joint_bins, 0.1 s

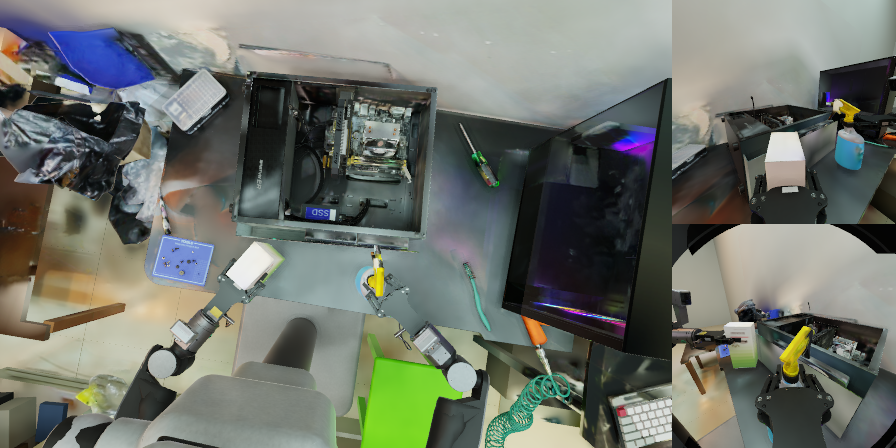R joints -47 23 22 -117 28 -12 58, 278 -178 182, 62 78 -9, 79 -62 0, 33. L joints 59 11 4 -123 -1 -23 -22, 260 96 156, 85 -52 -8, -52 -85 1, 55. Camera 338 -84 1028, 6 1 -100, 16 -99 0

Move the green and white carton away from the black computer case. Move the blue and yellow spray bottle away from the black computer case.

125 127 134 131 133 125 130 94 132 131 121 129 118 122 126 175
